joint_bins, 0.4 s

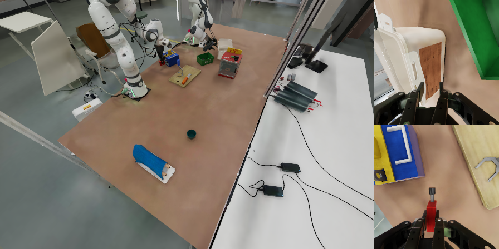R joints 50 -12 44 -160 19 150 16, -6 -148 102, 0 0 -100, 88 -48 0, 19. L joints 50 -23 -107 -157 39 138 -32, 318 383 83, 43 62 -65, -65 -29 -70, 35. Camera 882 -1151 891, -31 49 -81, 86 51 -2

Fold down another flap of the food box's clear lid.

133 104 122 137 140 98 139 1 102 144 143 126 130 110 120 102
